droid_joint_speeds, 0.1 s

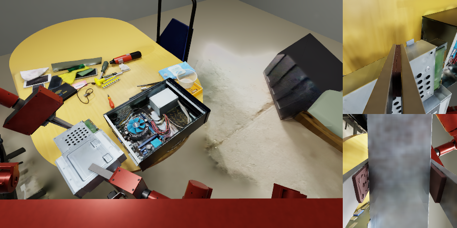R joints 120 -101 -162 -85 -5 22 -58, 276 227 140, 42 90 -9, 7 7 100, 46. L joints -115 -68 91 -109 -60 118 -61, 453 383 113, 6 -49 -87, 50 -74 45, 0. Torso joints 585. Base. Head 0 53. Camera 113 1 655, 60 -1 -80, 0 -100 1

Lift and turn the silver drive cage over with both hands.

[0.19, -0.03, 0.03, -0.29, 0.30, 0.45, -0.07, 1.00, -0.15, 0.01, -0.05, 0.06, -0.18, 0.11, -0.10, 1.00, 0.000, 0.000, 0.000, 0.00, 0.00, 0.00]
